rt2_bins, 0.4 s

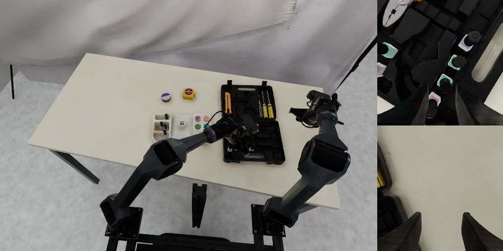R 379 -477 136, 33 -18 -93, -46 -89 1, 40. L 302 -189 85, 17 -33 -93, -89 -46 0, 25. Camera -132 15 962, 51 1 -86, 0 -100 -2

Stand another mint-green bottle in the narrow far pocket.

0 128 128 128 128 128 128 153 126 127 121 130 128 126 192
